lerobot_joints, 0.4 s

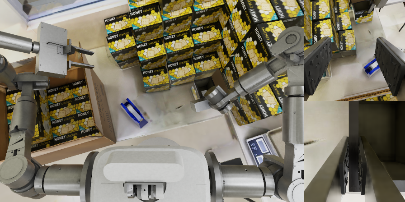R joints 16 88 -45 -119 51 52 120, 383 -246 113, 39 12 -91, 27 -96 -1, 7. L joints -158 -73 106 -120 -93 112 1, 419 231 514, 12 -71 -69, -99 -7 -10, 46. Camera 52 -37 1179, 29 5 -95, 0 -100 -5
{"right_j1.pos": 15.7, "right_j2.pos": 88.5, "right_j3.pos": -45.1, "right_j4.pos": -119.1, "right_j5.pos": 51.3, "right_j6.pos": 51.6, "right_j7.pos": 119.5, "right_grip.pos": 8, "left_j1.pos": -157.7, "left_j2.pos": -72.7, "left_j3.pos": 106.2, "left_j4.pos": -119.8, "left_j5.pos": -93.3, "left_j6.pos": 112.2, "left_j7.pos": 0.6, "left_grip.pos": 49}

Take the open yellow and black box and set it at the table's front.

{"right_j1.pos": 15.1, "right_j2.pos": 88.7, "right_j3.pos": -45.1, "right_j4.pos": -119.0, "right_j5.pos": 50.9, "right_j6.pos": 52.2, "right_j7.pos": 120.0, "right_grip.pos": 0, "left_j1.pos": -157.7, "left_j2.pos": -72.7, "left_j3.pos": 106.2, "left_j4.pos": -119.8, "left_j5.pos": -93.3, "left_j6.pos": 112.2, "left_j7.pos": 0.6, "left_grip.pos": 48}
